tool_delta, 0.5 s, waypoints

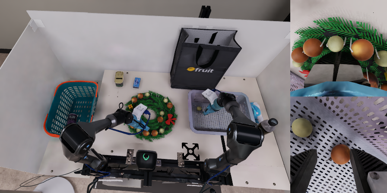R 405 931 462, 5 96 26, 82 -19 54, 51. L -10 942 360, 36 92 18, -78 19 60, 0. Camera 974, 1 86 51, 100 -1 0

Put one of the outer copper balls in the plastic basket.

R525503421503501499501 L528503509500510499500
